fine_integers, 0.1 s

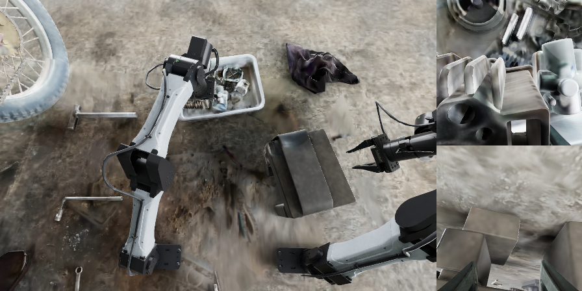R 304 -389 115, -2 53 -85, -95 -27 -15, 47. L 546 95 112, 35 -2 -94, -10 -100 -2, 39. Camera 157 3 726, 30 5 -95, 1 -100 -5
30383,-38920,11535,-21594,15578,4660,4732,54594,9512,11219,30859,-1555,5593,3926

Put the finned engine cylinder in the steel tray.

30481,-38206,8699,-19463,16905,6067,4292,55547,9529,7880,30796,-1649,5143,0
